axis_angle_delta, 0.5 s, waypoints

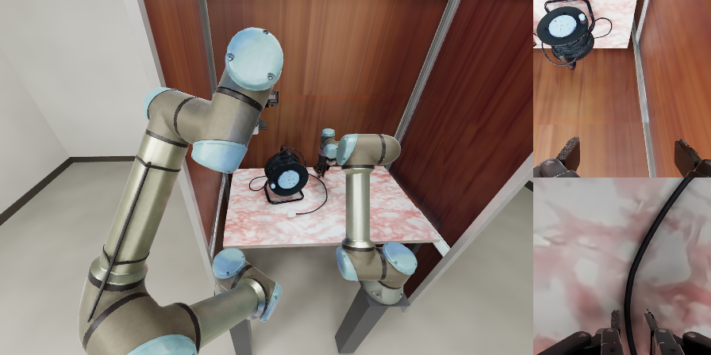R 718 -212 46, 0 0 -100, -42 91 0, 24. L 150 223 730, 86 11 -49, -8 99 8, 88. Camera -443 189 941, 79 -3 -61, -4 -100 0

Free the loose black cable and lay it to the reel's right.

right position: -0.1 0.1 -3.6; rotation: 0.31 0.74 -0.60 0.1
